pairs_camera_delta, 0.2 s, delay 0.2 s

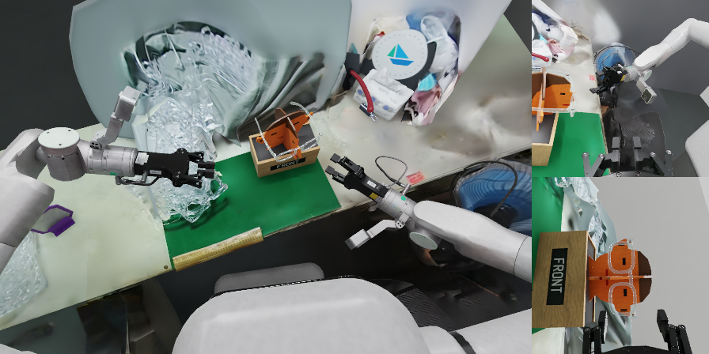R 170 -27 721, -80 -55 24, -1 -40 -92, 60. L -117 -15 587, 97 9 23, 11 68 -72, 16. Camera 844, 0 -37 -93

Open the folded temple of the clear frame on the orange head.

R: position x=+2 y=+3 z=-1 rotation rx=-0.1 ry=+0.1 rz=+0.0 grip=+1 | L: rotation rx=+0.0 ry=-0.1 rz=+0.0 grip=+1
